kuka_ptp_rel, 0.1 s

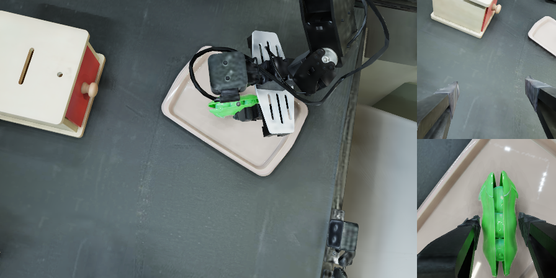R joints 39 10 31 -31 64 129, -116 -174 45, 48 15 -87, 31 -95 0, 32. L joints 14 -38 64 66 0 -80, 78 156 183, 21 -87 -45, -92 -33 21, 61. Camera -106 19 700, 4 -19 -98, -98 -19 0

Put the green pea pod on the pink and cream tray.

R: PTP_REL {A1 0.01, A2 0.23, A3 0.13, A4 -0.10, A5 -0.31, A6 0.22}
R: GRIP(25.0)
